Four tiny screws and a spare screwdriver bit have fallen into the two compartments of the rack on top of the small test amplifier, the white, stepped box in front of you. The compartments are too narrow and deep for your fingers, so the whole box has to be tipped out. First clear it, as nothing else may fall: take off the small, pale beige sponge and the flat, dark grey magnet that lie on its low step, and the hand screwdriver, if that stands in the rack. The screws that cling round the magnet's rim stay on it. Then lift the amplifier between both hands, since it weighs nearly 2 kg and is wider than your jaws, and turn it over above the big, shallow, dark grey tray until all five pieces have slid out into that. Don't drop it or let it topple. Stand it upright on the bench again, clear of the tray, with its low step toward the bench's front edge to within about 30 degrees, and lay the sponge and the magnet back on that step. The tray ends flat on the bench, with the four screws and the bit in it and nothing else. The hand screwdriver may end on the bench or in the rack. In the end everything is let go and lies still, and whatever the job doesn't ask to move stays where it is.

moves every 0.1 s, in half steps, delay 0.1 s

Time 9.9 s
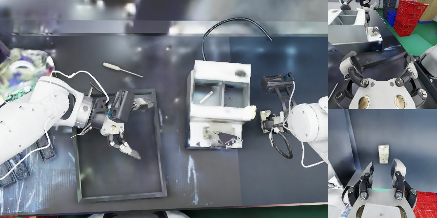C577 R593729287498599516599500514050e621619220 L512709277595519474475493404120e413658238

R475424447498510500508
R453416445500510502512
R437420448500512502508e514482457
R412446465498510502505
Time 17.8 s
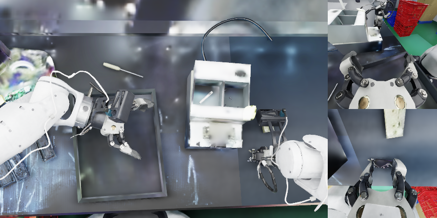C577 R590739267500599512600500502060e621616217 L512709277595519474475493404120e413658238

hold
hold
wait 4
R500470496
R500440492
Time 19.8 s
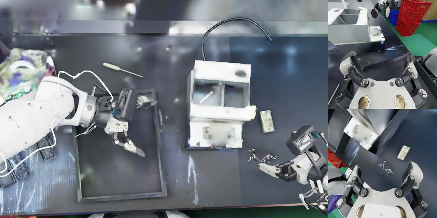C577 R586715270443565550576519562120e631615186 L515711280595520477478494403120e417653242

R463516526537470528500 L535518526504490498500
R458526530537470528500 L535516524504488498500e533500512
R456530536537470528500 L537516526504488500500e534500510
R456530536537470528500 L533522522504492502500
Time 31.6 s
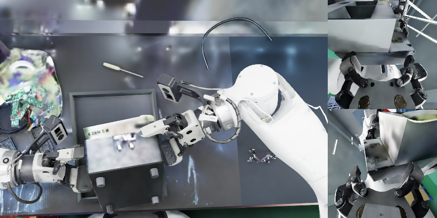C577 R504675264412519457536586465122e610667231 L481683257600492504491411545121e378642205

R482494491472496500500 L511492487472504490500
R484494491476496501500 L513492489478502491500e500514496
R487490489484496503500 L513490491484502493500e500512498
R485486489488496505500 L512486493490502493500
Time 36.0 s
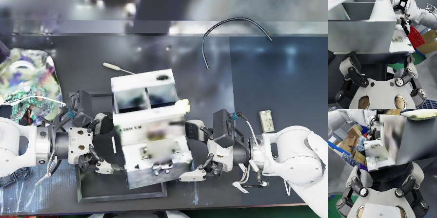C577 R522686264402521504514546588122e631660201 L497689269597522504515451414121e383648214

R501496478525496513500 L546482503528508494500e517528517
R503496478523496513500 L548482501524506493500e519530517
R505498478521496513500 L550482501523506491500
R507500478521496511500 L552484499525508491500
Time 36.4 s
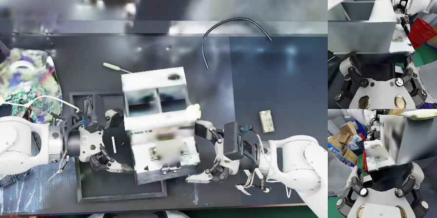C577 R527691265402518511516530594122e633659196 L502692270597524505513467407121e386652217

R509502480521496511500 L556484499525508491500
R513504483519494511500 L560486497523506491500
R517506483517494511500 L564486498521506491500
R521510485517494511500 L568488496519506491500
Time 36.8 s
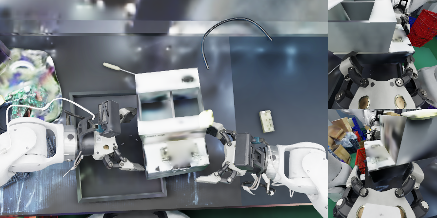C577 R534696265402514516518515597122e634657193 L509697272597524507511482402121e390656221

R525512485515494511500 L572490494519506489500
R529516486514494509500 L579494492517504489500e543544522
R533518486512494507500 L583496491515504489500e547548521
R535522488510494507500 L585498489513504489500
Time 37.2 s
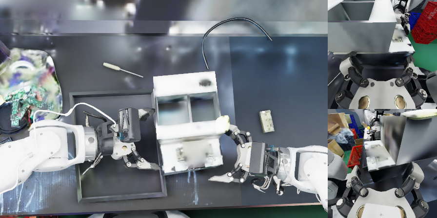C577 R544703266402512518518503598122e634657192 L519703273597523509511494401121e396662225

R537524490508494508500 L587498489511504487500
R531528490506494508500 L581502488507504488500
R523532489502492508500 L573506486505502488500
R511526489500492508500 L561504485505502488500
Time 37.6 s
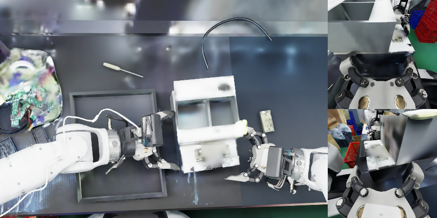C577 R555711267402511518518497598122e634659192 L531710273597522511511499401121e405669228

R501522490500494508500 L553500487503502488500
R487514489500494508500 L539492486503504490500
R478508491500494508500 L531486488501504490500e520522497
R474496491499494510500 L527474487501504490500e512516497
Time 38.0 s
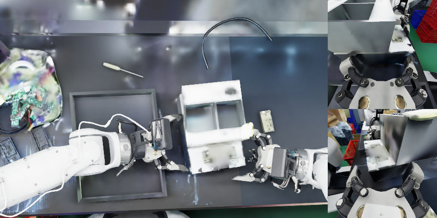C577 R560717267402512517517497598122e633662193 L535716273597521512512501401121e410673229

R474486491499494510500 L527466489501504490500
R472482492501496510500 L525460489503504490500
R472482490501496510500 L525460489503504490500
R472482490499494510500 L525462489503504490500
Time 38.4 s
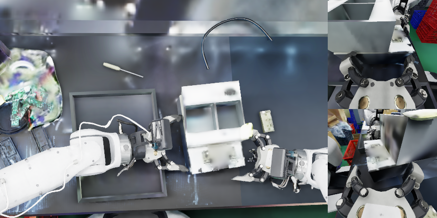C577 R560719267402512518517497598122e632663193 L536717273597521512512500401121e411675228

R472482490500494508500 L525462487503504490500
R472482490502494508500 L525460489503504490500
R472482490502494508500 L525460489503504490500
R472482490502494508500 L525460487503506490500
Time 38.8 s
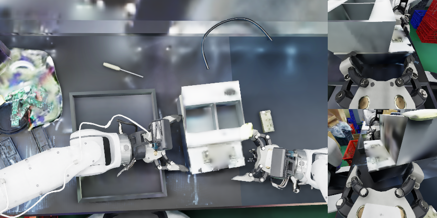C577 R560719267402512518517497598122e632663193 L536718273597521512512500401121e411675228

R472482490499494510500 L525460487503506490500
R472486490499494510500 L525464489503506490500
R472492490500494508500 L525468489503504490500
R472496492502496508500 L527472489503504490500
R472500490502496508500 L527476487501504490500
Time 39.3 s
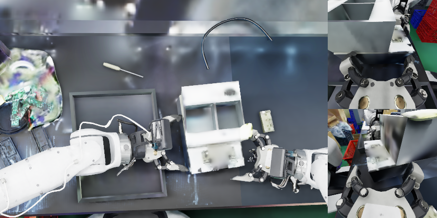C577 R560719267402512518517497598122e632664193 L536718273597521512512500401121e411675228

R472500490499494510500 L525476487501504490500
R473498488499494510500 L523476487503504490500
R472494490500494508500 L523472489503504490500
R474492493500494508500 L525472489501504490500
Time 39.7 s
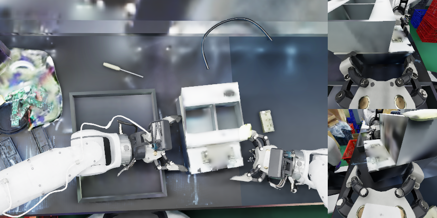C577 R560722267402512518518497598122e632665194 L536721273597521512512501401121e412676228

R476494493500496508500 L523474489501504490500
R476494491500496508500e497498512 L519478489500504492500
R481498489500496506500e499496512 L515484489500504494500
R485500489498494502500 L513490489
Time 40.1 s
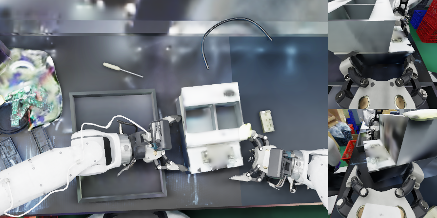C577 R560723267402511518518497598122e631665195 L536721273597520512512500401121e412677228

R488502491 L509494490500502498500
R492504492498498500500 L504500492
R500504496 L498502494500500500500
R506504498500500500500 L490504495
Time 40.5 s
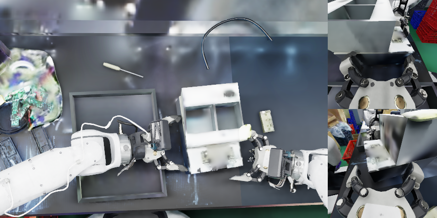C577 R560723267402511518518498598122e631665195 L536721273597520512512501401121e412677228

R516504499 L480504493
R524502501 L472504492
R538502500494504496500 L463490490498500502500
R550502501490510491500 L455476489
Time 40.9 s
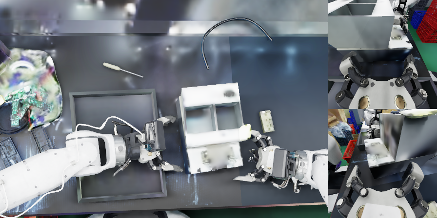C577 R564723267402511518518498598121e632663195 L532721272597520512512500401121e409676226

R564500498483520483500 L427456488500498502500e430476460
R570500494475526479500 L403442487500496502500e413466443
R559500491469528476500 L383452483500496502500
R540502492467532474500 L375466479500496504500
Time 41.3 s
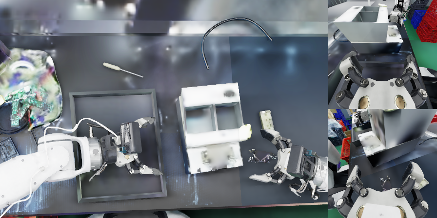C577 R578723268410529533537510592121e635651189 L513712270597521514514500401121e394669217

R533500492467532474500 L371480479500496504500
R533498490467532474500 L371482479500496504500e435456416
R531500492469532474500 L371486479500494504500e445456415
R528500494469532474500 L373486479500494502500
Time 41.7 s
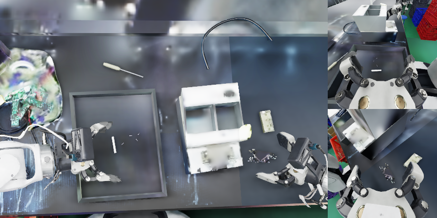C577 R585723267425551543558520579121e636637183 L490708266596524516517500401121e381660204

R520504495469532476493 L389490480500496504500
R512504497469530476493 L405492485
R502506496469530476481 L435492486
R500504498471532474485 L452498493498496502500
